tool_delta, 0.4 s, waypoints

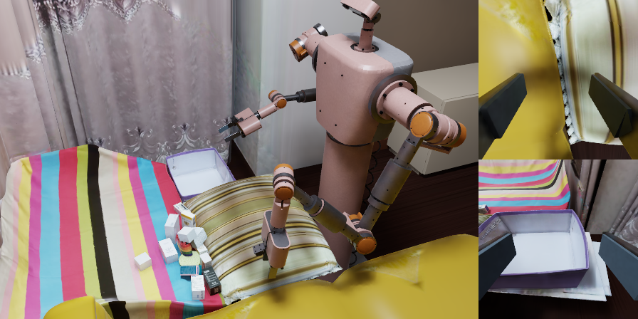R -66 1009 1672, -87 38 -31, -33 1 94, 78. L 89 994 895, -9 100 3, -17 -5 98, 60. Camera 1122, 0 56 83, 100 0 0

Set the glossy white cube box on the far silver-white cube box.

R498501499500500500500 L599595506488527540499
